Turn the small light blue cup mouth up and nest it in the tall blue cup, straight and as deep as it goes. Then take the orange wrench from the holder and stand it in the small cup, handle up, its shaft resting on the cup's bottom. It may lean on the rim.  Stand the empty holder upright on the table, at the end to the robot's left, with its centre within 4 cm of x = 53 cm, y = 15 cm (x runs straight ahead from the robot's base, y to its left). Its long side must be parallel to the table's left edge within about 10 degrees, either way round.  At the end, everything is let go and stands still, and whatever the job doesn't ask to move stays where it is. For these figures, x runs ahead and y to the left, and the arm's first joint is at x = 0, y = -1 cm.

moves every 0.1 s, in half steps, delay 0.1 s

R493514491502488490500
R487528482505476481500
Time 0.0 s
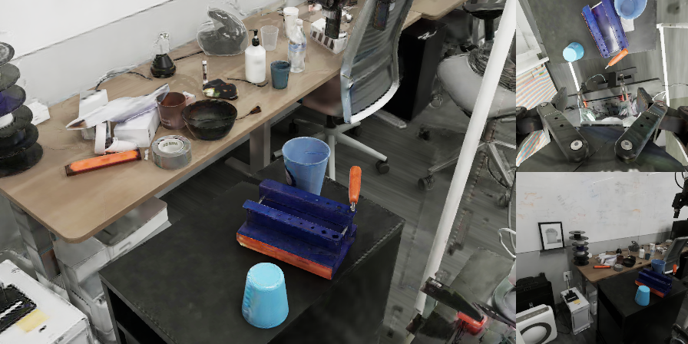C537 R532581429494599488580512558088e606503342

R476550467507458464500
R467566458509444454500
R463576452512436447500
R460580453511432444500
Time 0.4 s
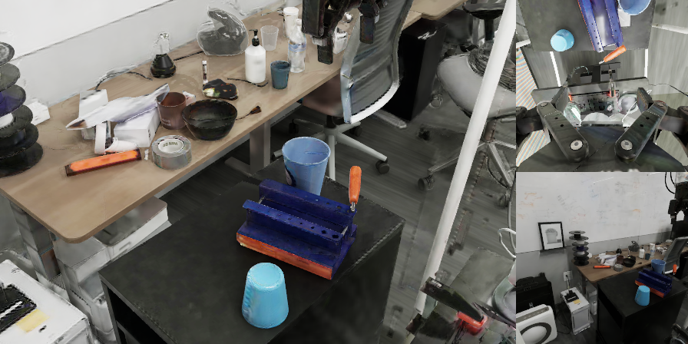C537 R527589423516599494566495575088e601502344

R463578456511430442500
R464576459511430442500
R465574461511432442500
R464572461511432444500
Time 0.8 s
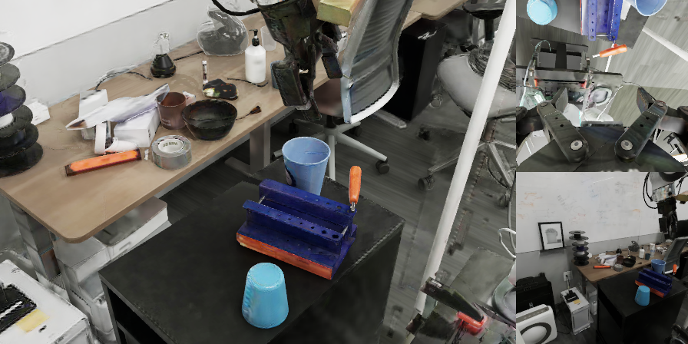C537 R521601415543590510531475592088e590503349

R461572462511432444500
R459570461511432442500
R458570463511432442500
R455570461511432442500
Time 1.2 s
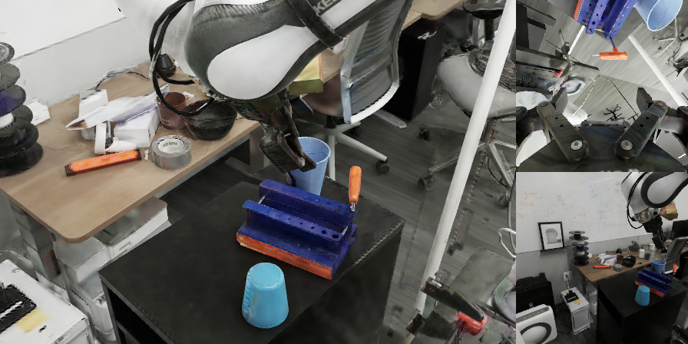C537 R516613407559574534490466593088e577505354

R450568462511432442500
R448568463511432442500
R444568462512434440500
R442568461512434440500
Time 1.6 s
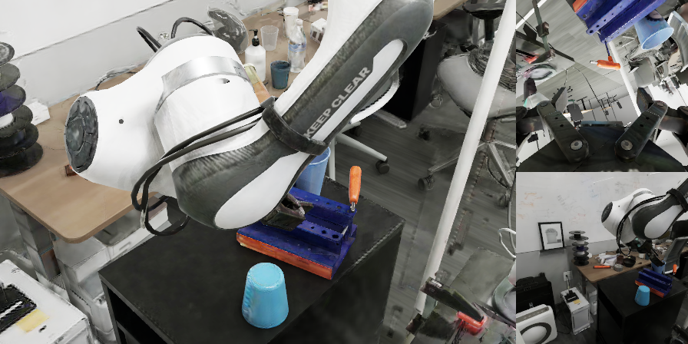C537 R511624400560554559449469580088e562511356

R440570460512434440500
R439572458513434443500
R443582464512436445500
R446592467512438445500
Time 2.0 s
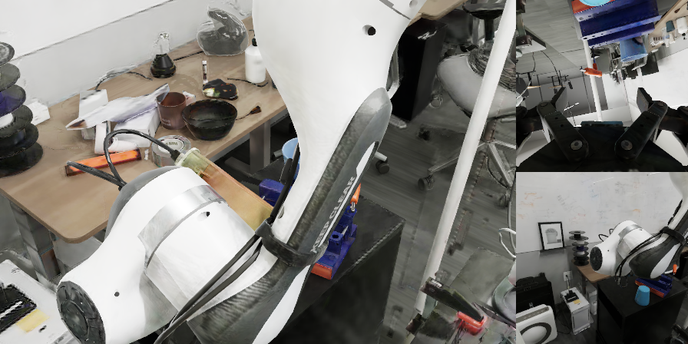C537 R504635393548534581418485555088e546521355

R462602492512454457500
R476610512509470471500
R489600530506486483500
R493586540505496491500
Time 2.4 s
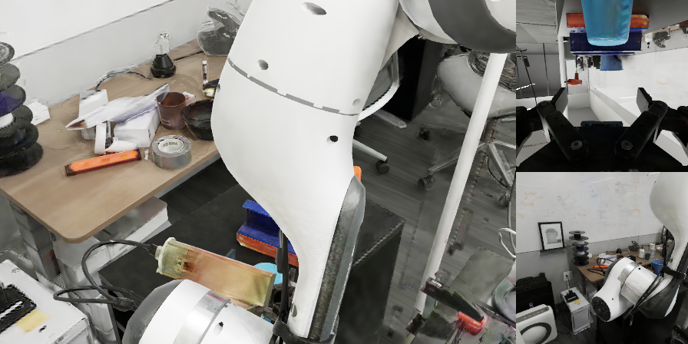C537 R502651392535522591407500536088e534532354

R491554531
R487530517
R485512505
R484502503500498506500
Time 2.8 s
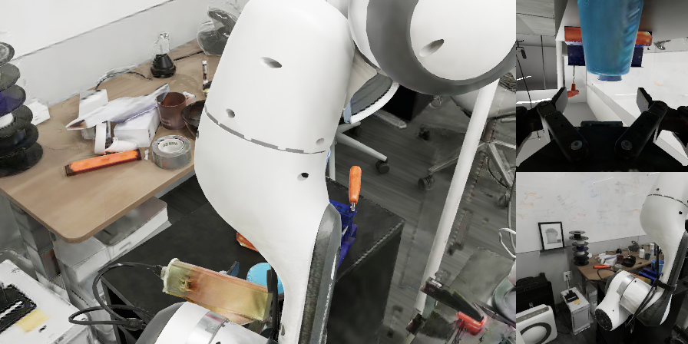C537 R502658395536520591407502536088e529539355

R489498502
R493500502
hold
hold
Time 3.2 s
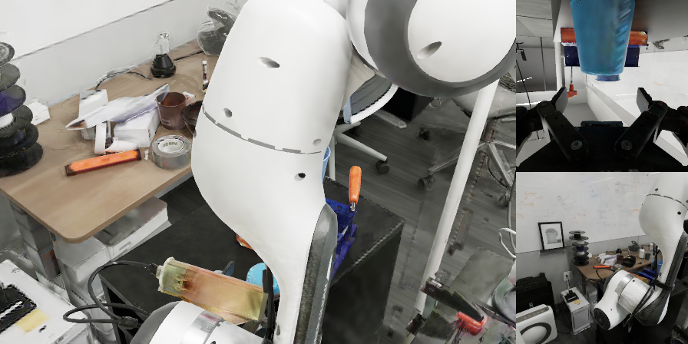C537 R500658396535521591407501536088e529540355

hold
R503520508500498504500
R508538514502500507500
R515560523502500505500
R517578528
R515582527
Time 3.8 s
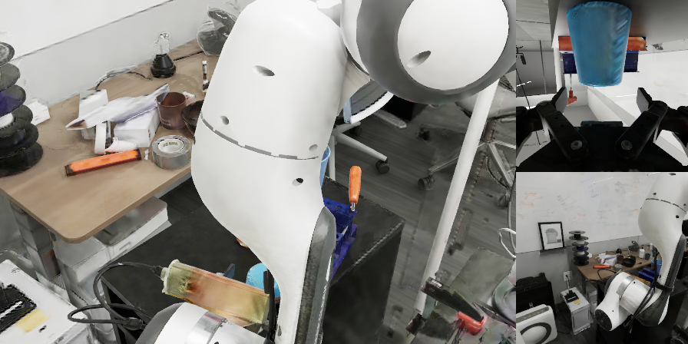C537 R501664398534522591407498536088e527543356

R512578526
R507566520
R503552516
R499534508
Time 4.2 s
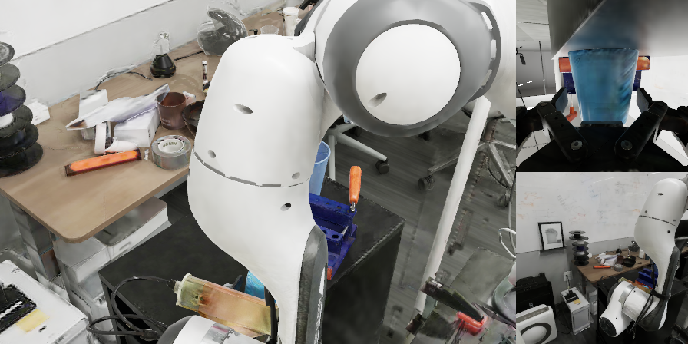C537 R504674402535521591407498536088e524549357

R499520504
R497510501501500503460
R497506501501500503460
R497504501501500503460
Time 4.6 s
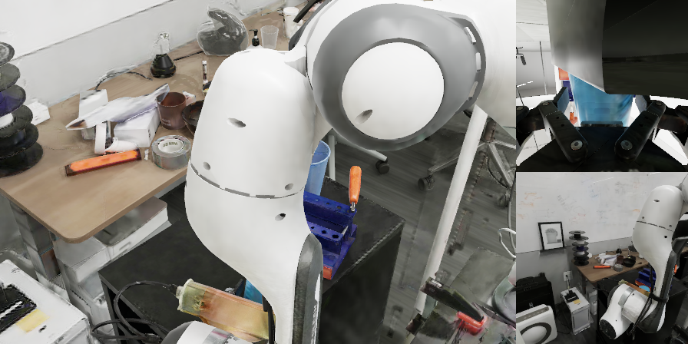C537 R503676402535521591407497536075e523551358

R499504502500500500464
R500504500500500500470
R502504501500500500470
R502484501499500497470
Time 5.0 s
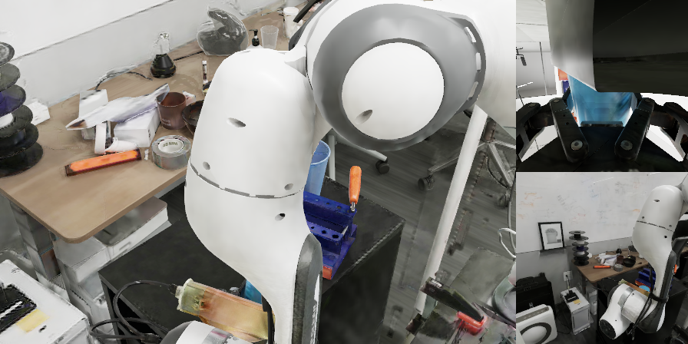C537 R503676402535521591407497536070e523550358

R502464501498498493490
R499436497503502499490
R498410495504504506490
R497398486516510525490
R500396478525518546490
R499412468542526576490
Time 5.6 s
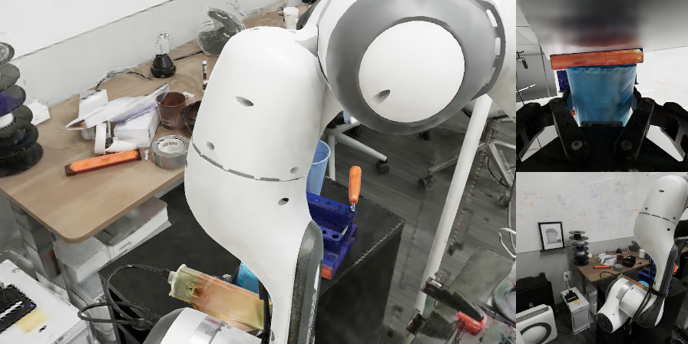C537 R499666402535520592409484538070e525546356

R500430461555530598490
R495452457567534615490
R488470457576536627490
R482482457582534634490
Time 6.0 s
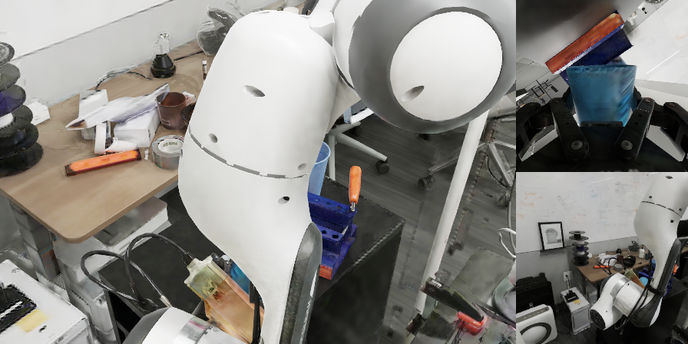C537 R497658397538515591440429537070e525544350

R478492457586534635490
R478496457589532637490
R478500457592530635490
R478500457594526636490
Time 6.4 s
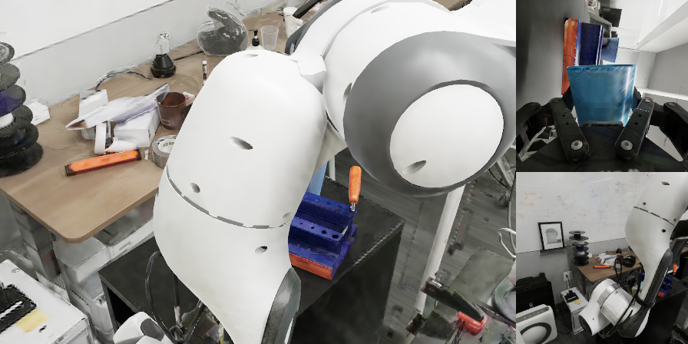C537 R492656391543507590509400503070e523550341

R478502457595522634490
R481508459592518629490
R484514462591516622490
R487526467582512610490
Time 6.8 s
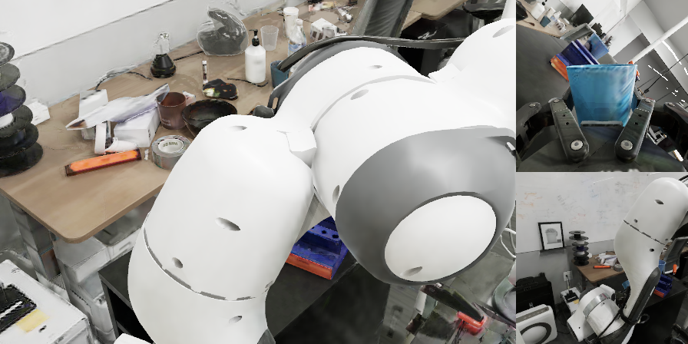C537 R488657386548499587569438461070e520560332

R490536470576510599490
R498548478561508577490
R504556484546508558490
R508556490528508532490
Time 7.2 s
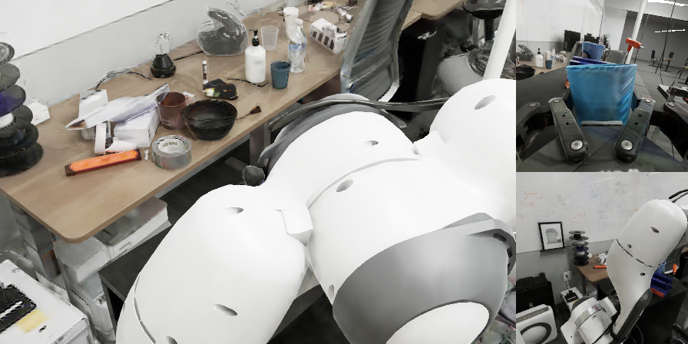C537 R486663383551495586586491449070e519570326

R511554493516508515490e499576474
R511536493509510505490e501556479
R510520491504508501490
R508512490501506498490
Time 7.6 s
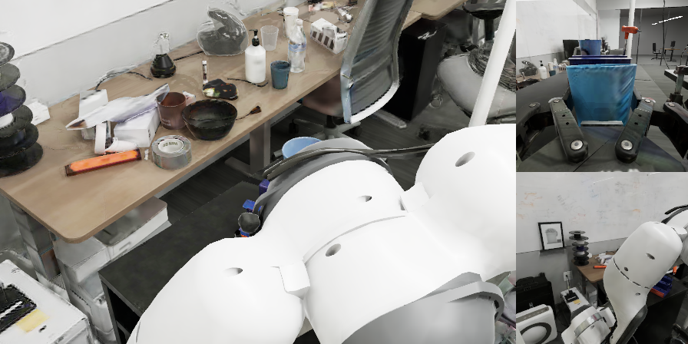C537 R486669384552493585585501448070e519578323

R510508491499506497490
R511506493499508497490
R512506496497508497490
R515506495497508497490
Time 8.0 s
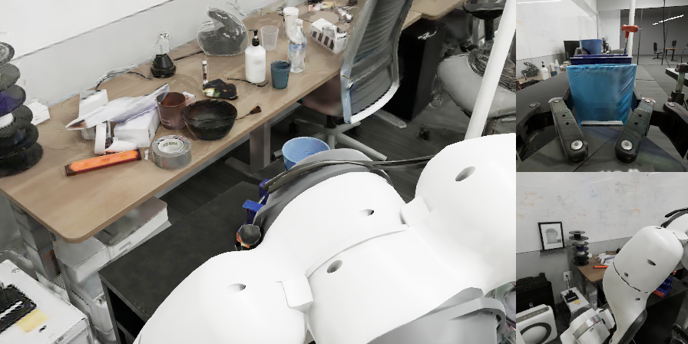C537 R485669383552493585586502448070e519579322

R517506496497508497490
R517506496497508497490
R517506496497508497490
R517506496498506495490
R515506495498506495490
R512504496500506496490
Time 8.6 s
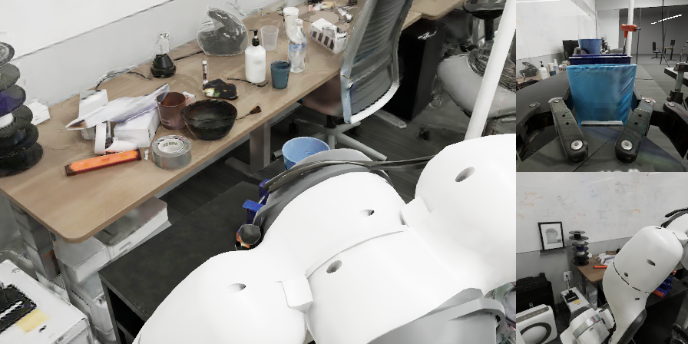C537 R486669383552493585585502448070e519579322

R512504496500506496490
R510502495499506497490
R510502497499504497490
R510500497500504496490
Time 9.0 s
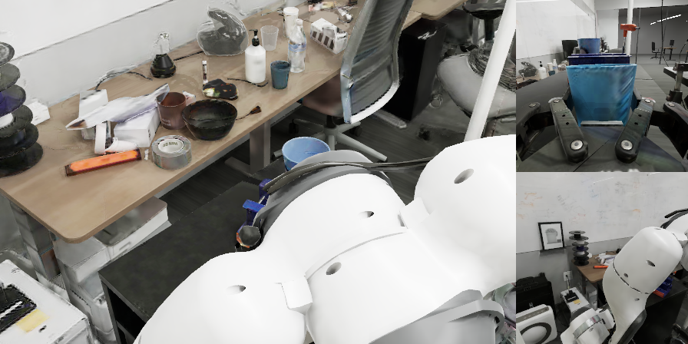C537 R486670383553493585585502447070e519580322

R510500497500504496490
R510500497500504496490
R510500497500504496490
R510500497500504496490
R510500497
R506498496
R503496497
R501496496
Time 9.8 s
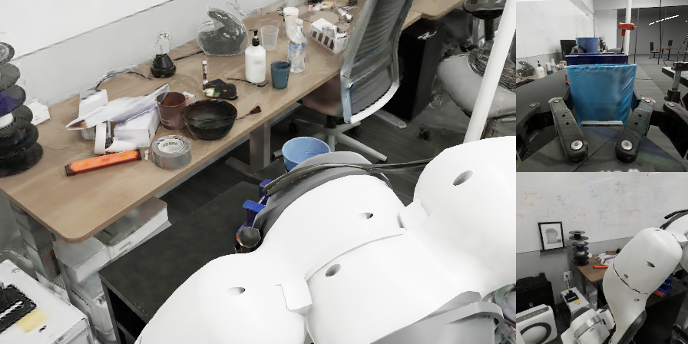C537 R487670383554493584584501446070e519580322

R501494496
R501494496
R501494496
R501494498
R501494498
R501496498
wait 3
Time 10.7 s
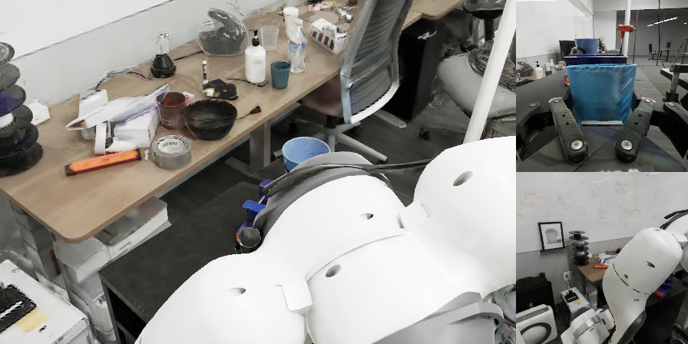C537 R487670383554492584584500446070e519581322

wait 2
R500512500
R500522500
R500522500
R498516499
R497510501499500502518
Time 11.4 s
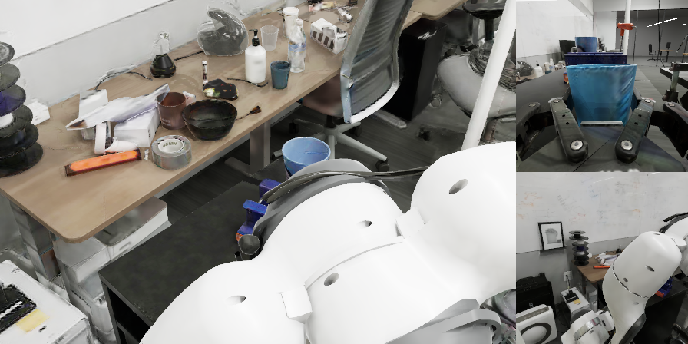C537 R487672382554491584584500446070e519582322

R497508501497500501518
R497508501497500501518e506504485
R497508501497500501512e506504485
R482496480493498506500
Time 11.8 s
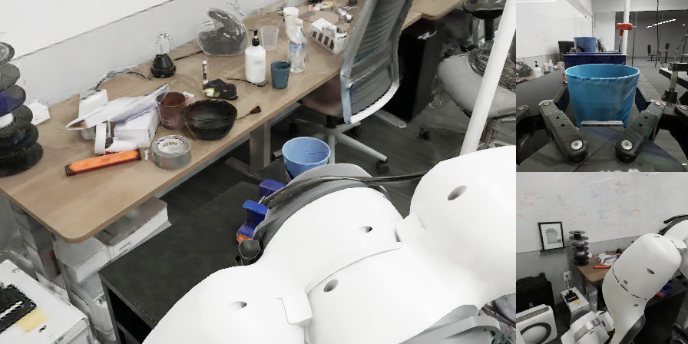C537 R488671382555491583583500445088e519583321

R467488458486498510500
R459464446466498521500
R456438441449498532500e527332495
R471416459432500543500e548260520
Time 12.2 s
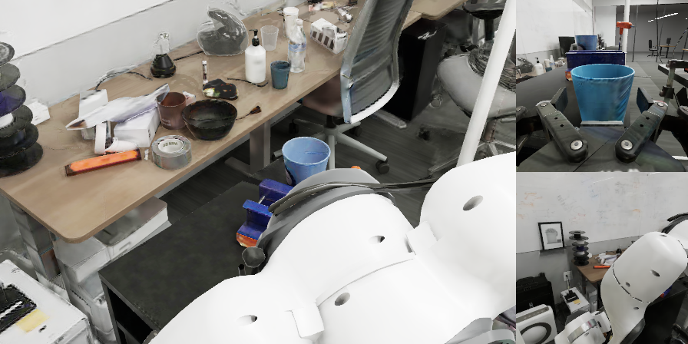C537 R482669376554502584584501446088e521575320

R493400478421500549500
R520398499416500552500
R540406507414502551500
R556428511414502551460
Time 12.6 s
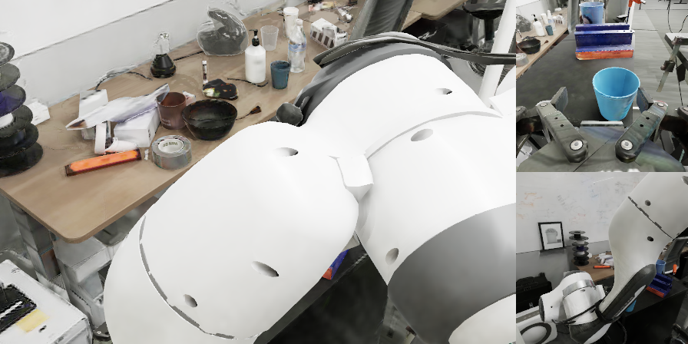C537 R474656373549543576584501446088e529547325

R559446507414500553460
R561466504416498554460
R558478499416498554460
R555488495417498554460
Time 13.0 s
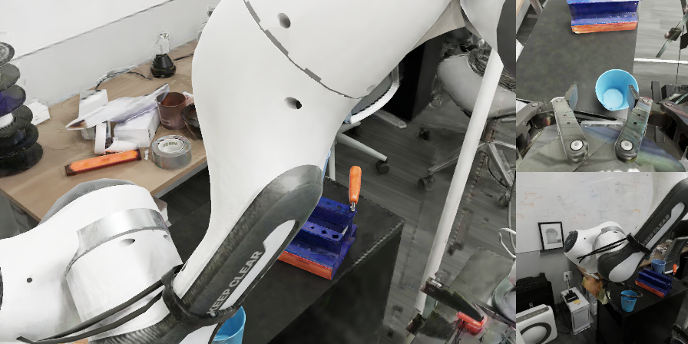C537 R477650377534580550583499445057e546521340

R550492493417498556469
R545504494424498555478
R540512496428498554488
R533532491451498539500
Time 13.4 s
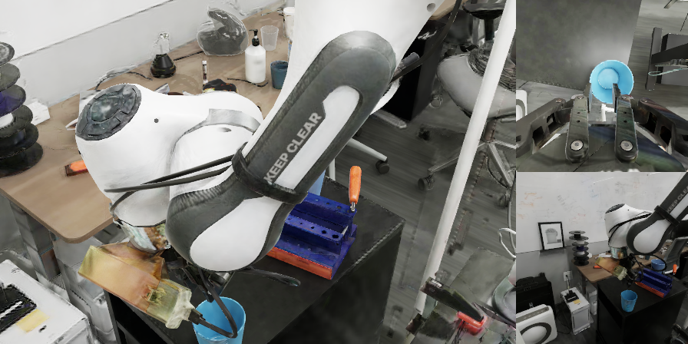C537 R481652379512599512583497445025e560511350

R525548490473498526500
R515538482491498514500
R507526477496498509500
R501512481500500506500
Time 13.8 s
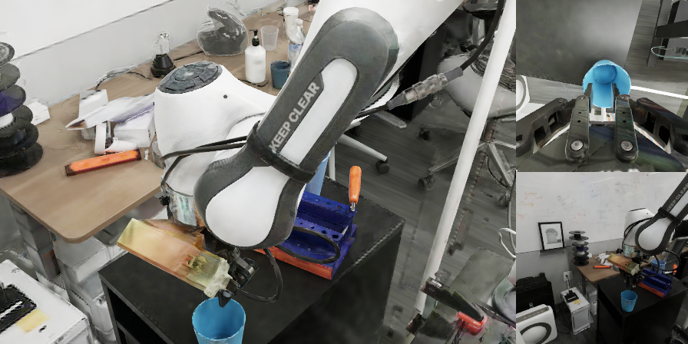C537 R484657379503600500584498446026e562510354

R501504487500500506500
R501502492500502506500
R503502493
R503502493
R503502493
R503502493
R503502493
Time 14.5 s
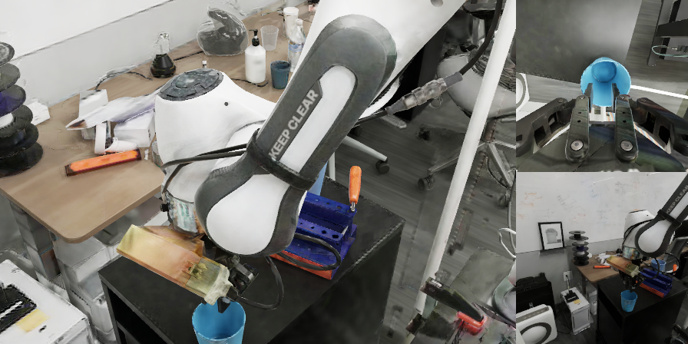C537 R483657379502600500584498446026e562510354

R505502493
R506500496
R505496498
R503494499
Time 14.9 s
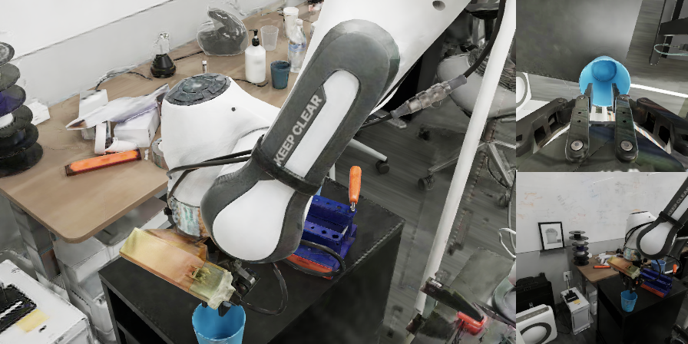C537 R484659378501600500584500446026e562510354

R501492498
R501492498
R501492498
R504510495
R507528494
R507542494
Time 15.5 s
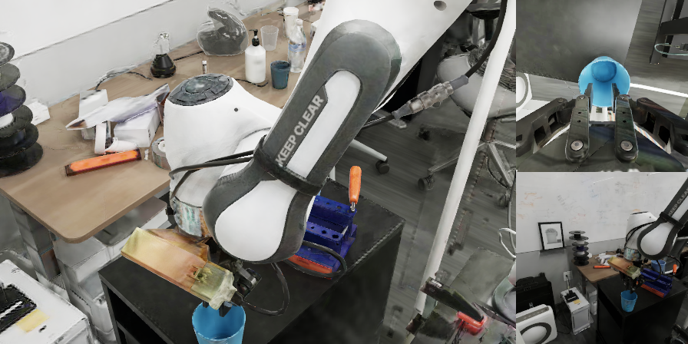C537 R484659378500600500584500445026e561511354

R503554497
R499556502
R496556505
R493542506
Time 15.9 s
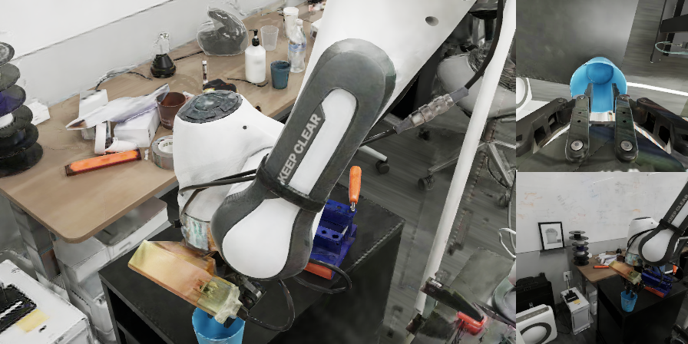C537 R485665377500600500583500444026e559512354

R492528505
R490518505
R487512506
R487510506501496498540
